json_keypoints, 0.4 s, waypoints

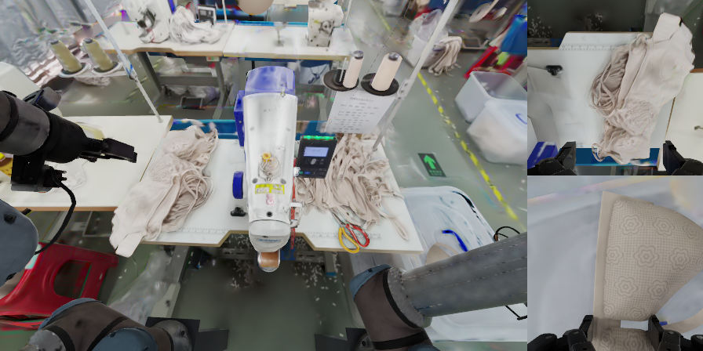R 249 -713 -93, 0 0 -100, 98 -19 0, 59. L 371 362 408, 47 1 -88, 1 100 1, 88. Camera 77 -1 754, 59 5 -81, 4 -100 -3
{"right": {"points": [248.7, -713.0, 27.3, 210.1, -705.7, -92.7, 287.7, -720.6, -92.6]}, "left": {"points": [315.5, 361.4, 514.2, 372.0, 416.1, 408.8, 370.9, 308.5, 407.3]}}

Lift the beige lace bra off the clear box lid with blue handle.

{"right": {"points": [249.6, -708.5, 89.4, 232.2, -705.2, -30.7, 267.4, -711.9, -30.6]}}
